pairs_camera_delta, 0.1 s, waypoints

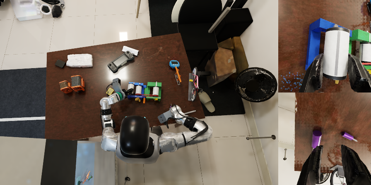R 232 134 1032, 15 18 97, -39 -89 23, 29. L -62 -14 1053, 56 -32 76, 77 -12 -62, 40. Camera 1078, -1 -31 -95

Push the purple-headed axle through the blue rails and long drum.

R: position x=+14 y=+14 z=-7 rotation rx=-5.0 ry=-3.1 rz=+7.1 grip=+1 | L: position x=-1 y=+0 z=+0 rotation rx=+0.0 ry=-0.9 rz=-0.1 grip=-40
